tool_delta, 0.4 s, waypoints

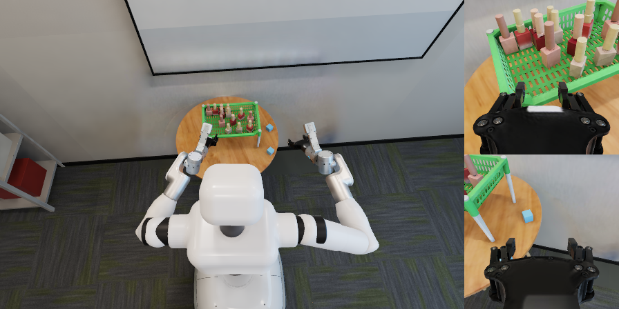R 300 1156 709, -25 55 80, 95 0 30, 71. L -127 1154 738, 23 46 86, 94 10 -31, 40. Camera 1340, -2 88 48, 100 2 0

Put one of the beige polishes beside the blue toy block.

R500503496499499500500 L547615556499483486499
